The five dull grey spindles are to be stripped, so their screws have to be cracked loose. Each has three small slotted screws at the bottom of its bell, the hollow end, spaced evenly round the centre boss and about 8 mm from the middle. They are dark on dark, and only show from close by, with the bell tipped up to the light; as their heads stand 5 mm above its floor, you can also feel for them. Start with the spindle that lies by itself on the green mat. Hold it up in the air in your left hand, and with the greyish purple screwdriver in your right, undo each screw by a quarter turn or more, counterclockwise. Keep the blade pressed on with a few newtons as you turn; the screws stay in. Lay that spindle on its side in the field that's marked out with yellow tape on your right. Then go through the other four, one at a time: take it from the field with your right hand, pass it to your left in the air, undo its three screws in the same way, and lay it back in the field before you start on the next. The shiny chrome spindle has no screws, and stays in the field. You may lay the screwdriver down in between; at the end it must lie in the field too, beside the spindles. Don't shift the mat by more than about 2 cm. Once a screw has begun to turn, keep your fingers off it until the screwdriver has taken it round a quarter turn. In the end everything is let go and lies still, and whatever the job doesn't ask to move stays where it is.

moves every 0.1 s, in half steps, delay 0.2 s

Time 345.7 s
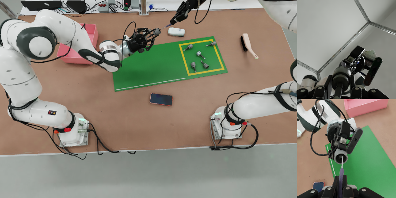C572 R534651404440579487513526596010e630586307 L515663400584448514454445570032e392610342

R498504502 L504498496
R504500502 L504498496
R510496504 L504498496
R514492505 L504498496
R518488505 L504498496
R516486505 L504498496
R516486503 L504498498
R514486503 L504498498
R510488502 L504498498
R508488502
R506490502
R506492502
R506492502
R504494502
R504494502
R504496502
R504496502
R502496502
R502496502
R502496502
R502496502
R502496502
R502496502
R502496502
R502496502
R502496504
R500498506
R500498506
R500500506
R498500506
R498502506
R498504506
R496504506
R496506506
R494506506
R496506506
R496504506
R496504506
R496504506
R496504506
R496504506
R496504506
R496504506
R496504506
R496504506
R502502506
R506498506
R510492506
R516488509
R514488509
R514486507
R510486506
R508488506502502500491
R506488506
R504490504
R504490504
R502492502 L496504506
R502494502 L496504506
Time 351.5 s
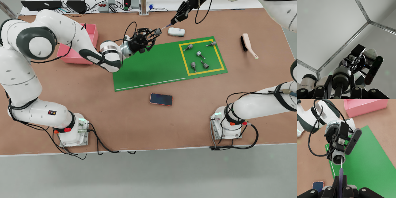C572 R534651404439579487513526596010e630586307 L516662399584448514454446570032e392610342

R502494502 L496504506
R502496502 L496504506
R500496502 L496504506
R502496502 L496504504
R502496502 L498504504
R502496500 L498504502
R502494500
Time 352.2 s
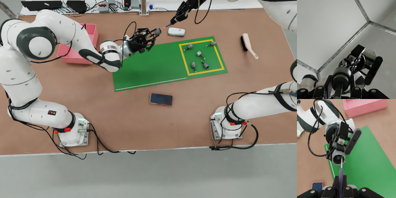C572 R534651404439579488514526596010e630586307 L516662400584448514454446570032e392610342

R502494500
R502496500
R502496500
R502496500
R504496500
R504496500
R504496500
R504496500
R504496500
R502496498
R502496498
R500496498
R500496498
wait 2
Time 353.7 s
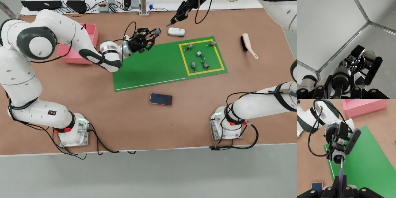C572 R534651405439579488514525596010e630586307 L516663400584448514454445570032e392610342

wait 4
R500500500
R500502500
hold
R500504500
R498504500
R498506500
R498506500
R498508500
R496508500
R496510500
R496510500
R498508502
R500508502
R500508502
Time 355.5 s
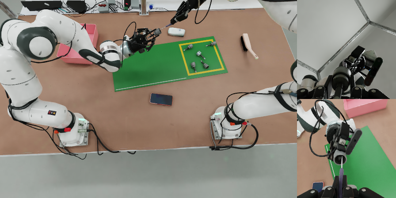C572 R534651404439579488514526596010e630586307 L516663400584448514454445570032e392610343

R500508502
R500508502
R500508502
R498506504
R498504504
R498502504
hold
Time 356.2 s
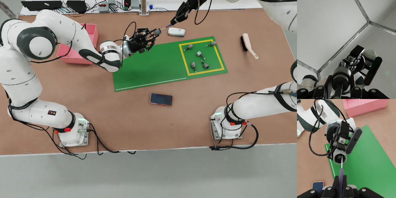C572 R534652404440579487514526596010e630586307 L516663400584448514454445570032e392610343

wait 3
R502496500
R508492500
R512488501
R516484503
R514482501
R512482499
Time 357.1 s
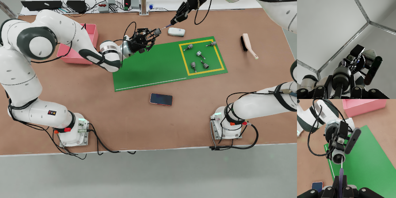C572 R534652404440579488515526596010e630586307 L516663400584448514454445570032e392610343

R508482496
R506482494
R504484494
R504486494
R502486494
R502488496
R502488496
R500490494
R500492494
R500492494
R500492496
R500492496
R500492496
R500492496
R500492496
R502492496
R502494496
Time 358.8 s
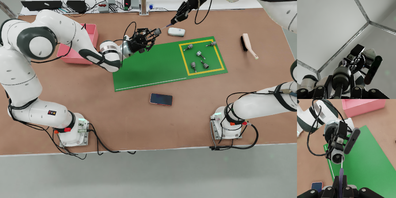C572 R534652405439579488515526596010e630586307 L516663400584448514454445570032e392610343

R502496496
R502498498
hold
hold
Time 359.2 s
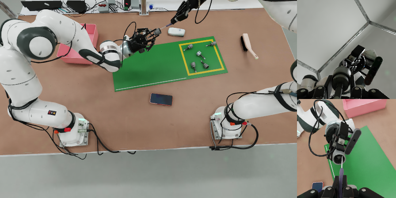C572 R534651404439579488514526596010e630586307 L516663400584448514454445570032e392610343

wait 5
R500500498
R498502498
R498502498
R496504498
R496504498
R496506498
R494508498
R494508498
R492508498
R494508498
R494508498
R494508498
R494508498
R494508498
R496508500
R496506502
R498504504
R498502504
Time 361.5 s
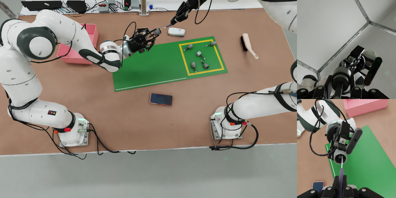C572 R534651404440579487514526596010e630586307 L516663400584448514454445570032e392610343

R498500504
hold
hold
hold
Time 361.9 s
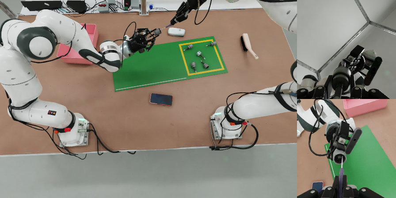C572 R534652404440579488514526596010e630586307 L516663400584448514454445570032e392610343

hold
R504496502
R510494502
R512490502
R516484503
R516484503
R514484501
R510484498
R506484496
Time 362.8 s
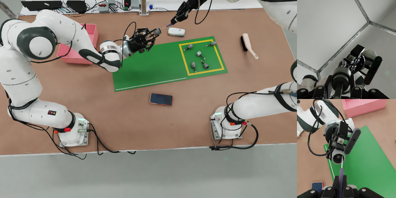C572 R534652404439579488514525596010e630586307 L516663400584448514454445570032e392610343

R504486496
R504492496
R504498496
R502500498
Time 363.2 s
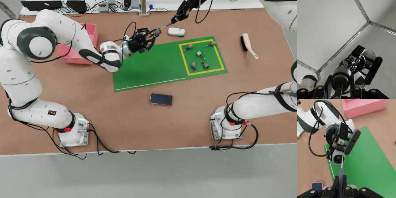C572 R534650405439578489514525596010e630586306 L516663400584448514454445570032e392610343

R502502498
R502504498
R500504498
R500504498
R500504498
R500504498
R500504498
R500504498
R500504498
R500504500
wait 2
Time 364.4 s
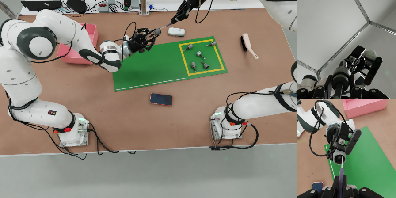C572 R534650404439578488514525596010e630586306 L516663400584448514454445570032e392610343

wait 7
R500500500
R498500500
R498500500
R496502500
R496504500
R496504500
R498506502
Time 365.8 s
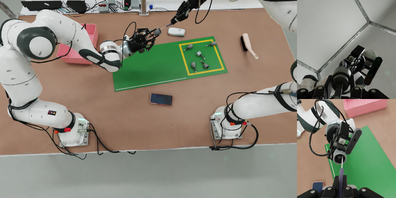C572 R534651404439579487514526596010e630586307 L516663400584448514454445570032e392610343

R498506502
R498506502
R496506502
R496504502
R498504502
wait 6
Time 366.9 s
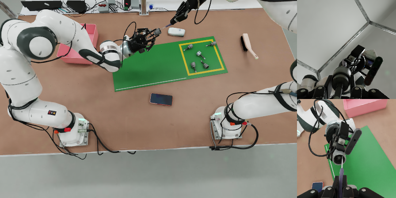C572 R534652404439579488514526596010e630586307 L516663400584448514454445570032e392610343

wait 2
R498500498
R496500498
R496500498
R494502498
R494502498
R494502498
R494502498
R492502496
R494502496
R494502496
R494502496 L502496500
R494502496 L502496500
R494502498 L502496500
R494502496 L502496500
R494502496 L502496498
R494502496 L502496498
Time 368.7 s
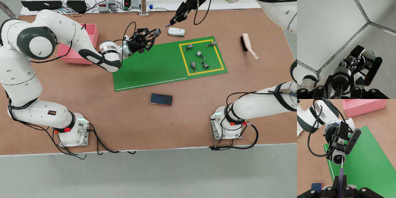C572 R533652404439579488514525596010e630586307 L515663400584448514454445570032e392610343

R506494498 L502496498
R516486501 L502496498
R522482501 L502496498
R528478501 L502496498
R526476501 L502496500
R522476501
R518478501 L498500504
R514482501 L498500506
R510484500 L496502506
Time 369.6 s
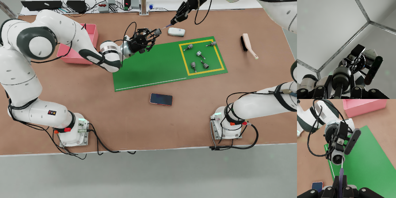C572 R534652404439579488514525596010e630586307 L516662399584448514454446570032e392610343

R506486500 L496502506
R506488500 L496502504
R506488502 L498502504
R506490502 L498502504
R506492502
R506492502
R506494502
R506494502
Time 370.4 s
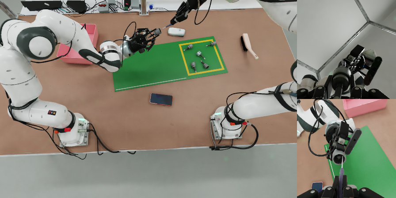C572 R534652404439579488514525596010e630586307 L516662400584448514454445570032e392610343

R506492504
R508492504
R508492504 L502500496
R508492504 L502500496
R508492504 L502500496
R508492504 L502500496
R508492504 L502500496
R506492502 L502500496
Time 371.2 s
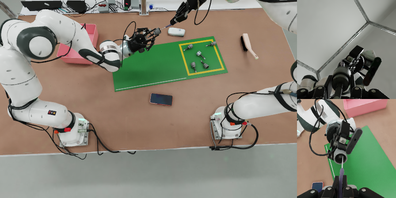C572 R534652404439579488514525596010e630586307 L515662400584448514454445570032e392610343

R504494500 L502500496
hold
hold
hold
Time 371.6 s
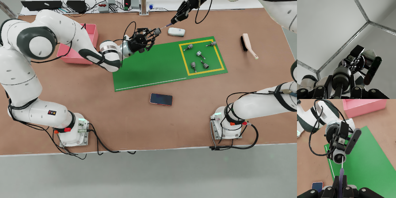C572 R534651404439578488514526596010e630586307 L516662400584448514454445570032e392610343

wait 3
R498500498
R498502498
R498504498
R496504498
R496506498
R496506498
R496508500
R496508500
R496508500
R498508502
R498508502
R498508502
R500508502
R500508502
R500506504
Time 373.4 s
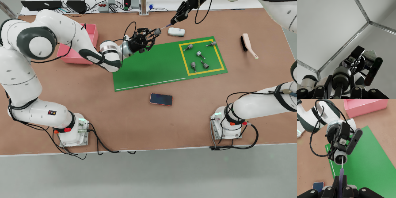C572 R534651404439579487514526596010e630586307 L516663400584448514454445570032e392610342

R498504504
hold
hold
hold
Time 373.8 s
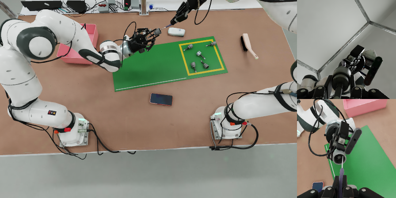C572 R534652404439579488514526596010e630586307 L516663400584448514454445570032e392610342

hold
R496502500
R496502500
R494502500
R494502500
R494502500
R494502498
R494504498
R494502498
R494502498
R494502498
R494502498
R494502498
R494502498
R494502498
R494502498
R506494500
R518488501
R524484501
R530480503
R528476501
R526474501
R522478503
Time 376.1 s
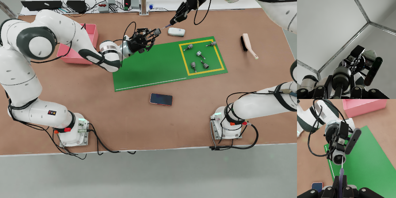C572 R533652404439579488514526596010e630586307 L515663400584448514454445570032e392610342

R518482503500498502491
R514486501 L500504502
R512488501 L500504502
R510490500 L500504502
R510492502 L500504502
R510492502 L500504502
R510494502 L500504502
R508494502 L500504502
R508496502 L500504502
R508496502 L500504502
R508496502 L500504502
R508496502 L500504502
R508496502 L500504502
R508496502 L500504502
R508496502 L500504502
R508496502 L500504502
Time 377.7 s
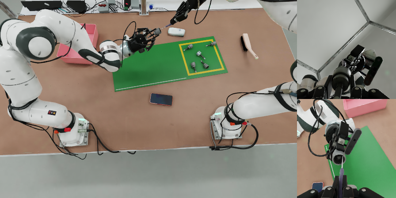C572 R533651404439579488514526596010e630586307 L516662400584448514454445570032e392610342

R508496500 L500504502
R508494500 L500504502
R506494500 L500504502
R506494500 L500504502
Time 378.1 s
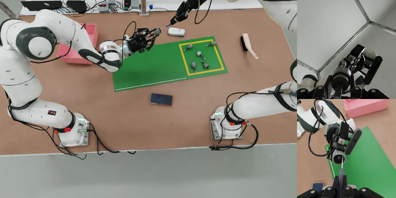C572 R534651404439578487513526596010e630586307 L516662400584448514454445570032e392610342

R506494500 L500504502
R506494500 L498504502
R504494500 L498504502
R504494500 L498504502
R500496498
R496500494 L500494500
